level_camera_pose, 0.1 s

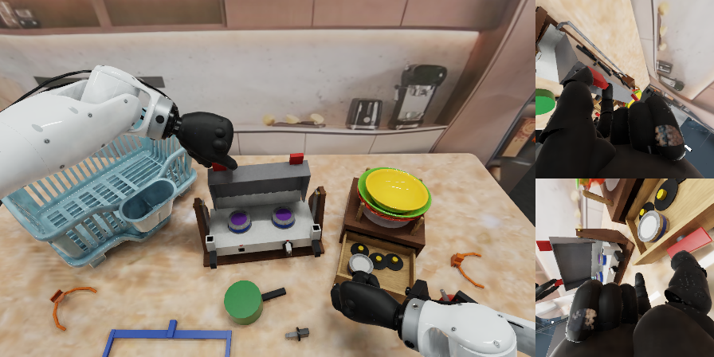R 188 605 271, 21 79 58, 94 0 -33, 61, tips -24 -116 191, -19 -184 191, -10 -140 106, 3 -137 95, 18 -130 87. L -110 427 469, -1 99 15, 99 0 11, 27, tips -4 134 182, -3 174 179, -15 141 92, 4 140 85, 17 139 82. Camera 692, -1 71 70, 100 1 0
R547651318521579558594500467061t500500500i500500500m500500500r500500500l500500500 L472607367499599515599500511027t500500500i500500500m500500500r500500500l500500500

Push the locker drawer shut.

R548651317520579559595500467060i500501500 L472607367499599515599499511000
